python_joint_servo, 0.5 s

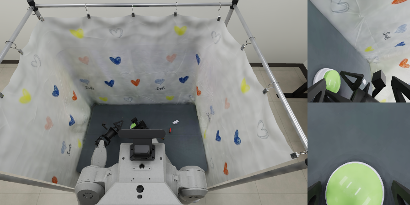R joints 6 -2 30 101 11 -46 15, 490 94 37, 57 47 -67, 63 -77 0, 89. L joints -26 12 8 -118 82 37 -1, 459 200 153, 81 -54 -22, -2 -39 92, 89. Camera -87 -35 1385, 52 -2 -86, -1 -100 2
right.servo_j([0.099, -0.043, 0.515, 1.756, 0.195, -0.799, 0.267])
right.gripper.move(0.089)
left.servo_j([-0.460, 0.212, 0.132, -2.059, 1.426, 0.653, -0.019])
left.gripper.move(0.089)

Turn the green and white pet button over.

right.servo_j([0.099, -0.041, 0.515, 1.757, 0.194, -0.799, 0.258])
right.gripper.move(0.034)
left.gripper.move(0.090)
